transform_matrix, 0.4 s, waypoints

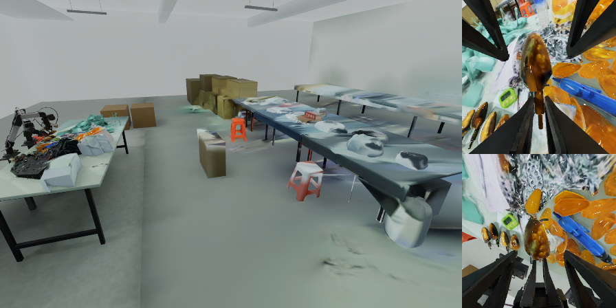R 336 68 181, 0 30 -95, 22 -93 -29, 71. L 283 69 134, 78 35 -52, 20 -92 -32, 16. Camera 1726 -3287 1052, 27 88 -39, 95 -30 0
right matrix: 0.975 0.223 -0.003 0.336 0.213 -0.931 0.297 0.068 0.064 -0.290 -0.955 0.181; gripper: 0.071
left matrix: 0.595 0.203 0.777 0.283 -0.147 -0.924 0.353 0.069 0.790 -0.325 -0.520 0.134; gripper: 0.016

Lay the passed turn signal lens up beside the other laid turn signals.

right matrix: 0.971 0.227 0.080 0.357 0.194 -0.935 0.297 0.043 0.143 -0.272 -0.952 0.225
left matrix: 0.615 0.185 0.767 0.255 -0.110 -0.943 0.315 0.132 0.781 -0.278 -0.559 0.129; gripper: 0.000
